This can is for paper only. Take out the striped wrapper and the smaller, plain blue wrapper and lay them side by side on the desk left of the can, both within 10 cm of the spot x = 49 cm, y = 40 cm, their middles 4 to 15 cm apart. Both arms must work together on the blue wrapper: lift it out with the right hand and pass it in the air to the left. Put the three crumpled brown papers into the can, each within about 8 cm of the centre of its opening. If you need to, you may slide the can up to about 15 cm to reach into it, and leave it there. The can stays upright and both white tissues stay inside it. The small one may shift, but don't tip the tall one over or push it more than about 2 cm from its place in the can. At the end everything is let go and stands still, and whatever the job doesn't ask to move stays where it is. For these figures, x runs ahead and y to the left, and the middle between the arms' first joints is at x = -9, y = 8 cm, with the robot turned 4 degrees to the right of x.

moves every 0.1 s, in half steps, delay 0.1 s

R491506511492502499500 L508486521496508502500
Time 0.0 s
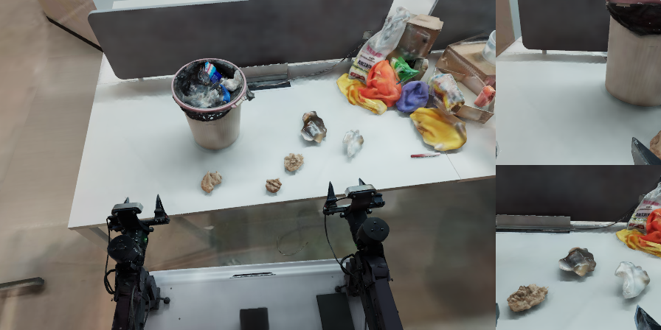C557 R570692360488503599599501512088 L420696350494505600599491506088

R482514522486502499500 L517472540492516505500
R479510530484506499500 L523446554495520508493
R479504534486508499500 L525434558499522508493
R477504538484508501500 L525440560497524508492
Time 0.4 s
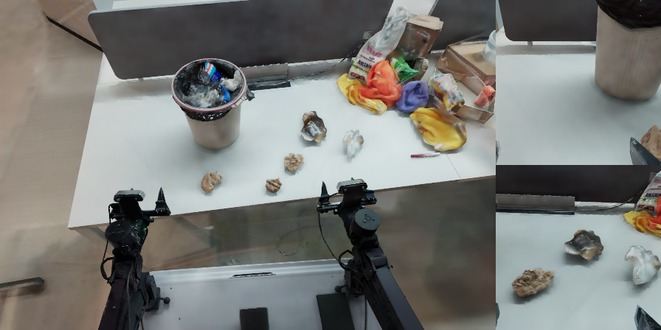C557 R565697365488518598599501512088 L423691358505515599600492496082

R476506540482508500500 L527446559495524510495
R474508540482508502500 L525448558495524510494
R472510540482508502500 L525452558493524509500
R472512540480508502500 L527456557491524509494
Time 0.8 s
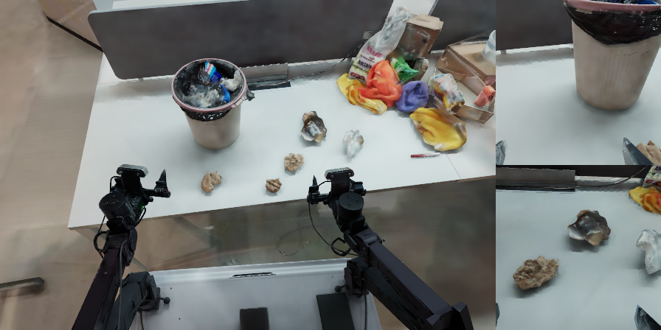C557 R560701371491531595600501510088 L428684369517520597598495483076

R470512542480508500500 L525456556489524509495
R470516540478508500500 L525458554489524509494
R473520538476508500500 L527460555489524509500
R473522538476508500500 L527460555489524507494
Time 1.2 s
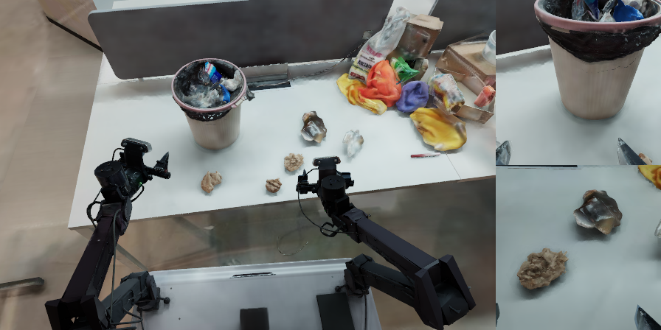C557 R553705379494547588600501506088 L432675381531528591595498468068

R473524538476508498500 L527460555489524507495
R473524536474508498500 L527460553489524509493
R473522536474508498500 L527460553487524509495
R473524534476508500500 L528460551487526509494
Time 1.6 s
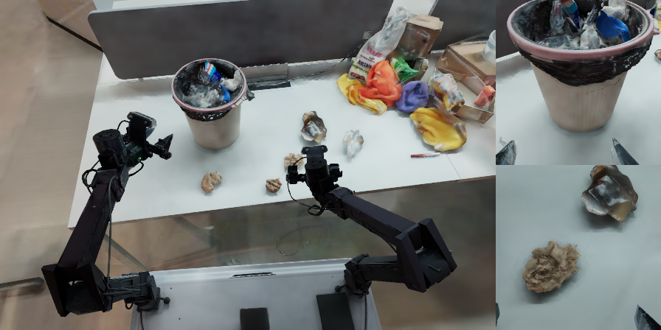C557 R547709387498561580600501502088 L437667393543536583589499455060

R473526534476508498500 L528462551487526507500
R484516519484506499500 L518480528492516505500
R489516515488504499500 L516482522493514505495
R491518515488504499500 L516476525493516505500
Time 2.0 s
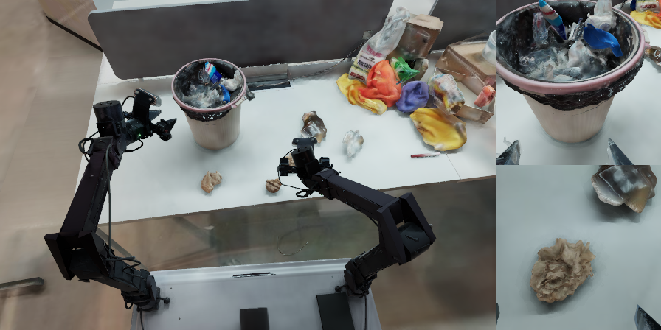C557 R543713391501569572600500499088 L440662401550543575584498445055

R488518519490502499500 L517470532494516503500
R495510510494502499500 L513486515494512501500
R497510508 L511488509496510502500
R499510508498502500500 L511486511498510502500
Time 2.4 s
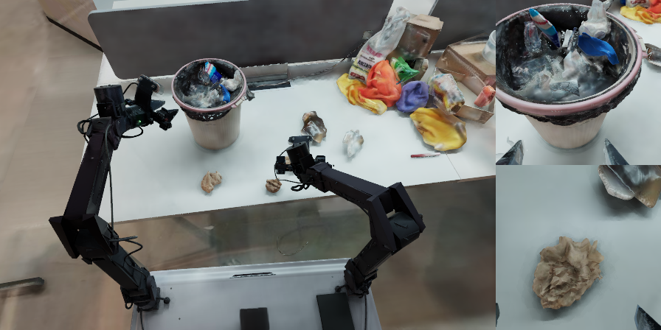C557 R542717394502573568600499498088 L442659406555546570580497440052

R499510510 L511482513498510502500
R499506510 L511486509498508502500
R499504510 L510488505498508502500
R499504508500502502500 L509488507498508502500
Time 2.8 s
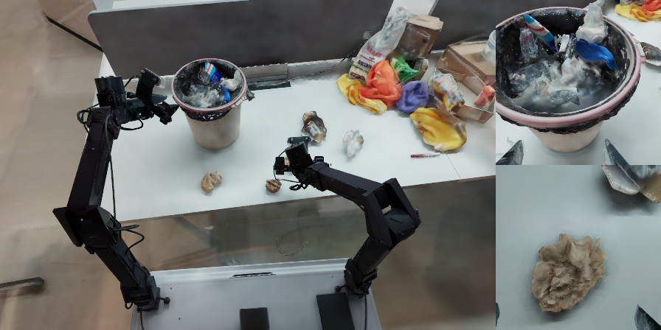C557 R541719395502574568600499498088 L443657409557548567577497436052

R499506508 L507486507498508502500
R499504508 L508488505498506502500
R499502506 L508492501
R499496506 L506494497
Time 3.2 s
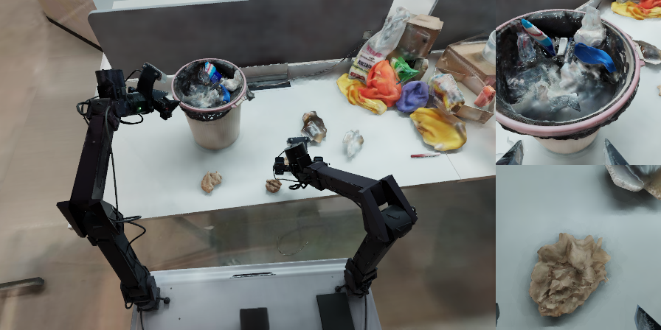C557 R541721395502574567600499498088 L444655411558550565576497435052

R500494504 L502494496
R500494504 L502492496
R500494504 L502492498
R500494502 L502494498
